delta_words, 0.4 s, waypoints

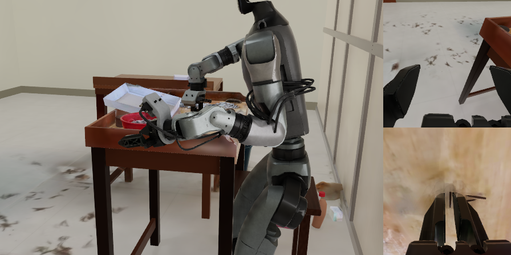R 23 354 1368, 1 100 -2, -92 2 39, 7. L -138 283 917, -84 30 46, 47 -4 88, 82. Camera 367, 0 27 96, 100 -1 0

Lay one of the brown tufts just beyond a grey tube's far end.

R left 2 up 9 near 2 ccw 1 tipleft 1 close 7
